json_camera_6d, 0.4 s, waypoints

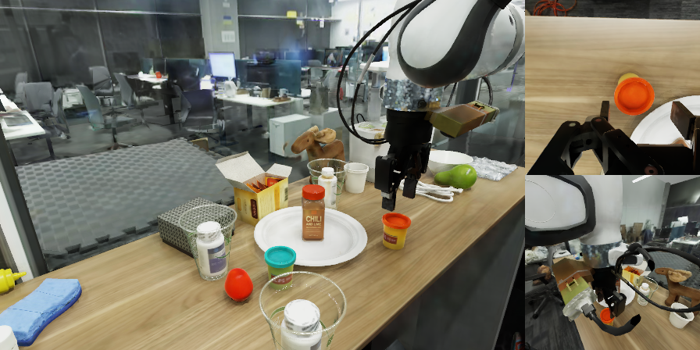R 248 46 603, 4 93 36, -76 26 -59, 64. Camera 368, -4 -93 -37
{"arm": {"position": [0.248, 0.046, 0.603], "rotation": [0.644, 0.253, -0.721, -0.764, 0.265, -0.589], "gripper": 0.064}}

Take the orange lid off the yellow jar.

{"arm": {"position": [0.250, 0.081, 0.618], "rotation": [0.647, 0.253, -0.719, -0.761, 0.268, -0.591], "gripper": 0.064}}
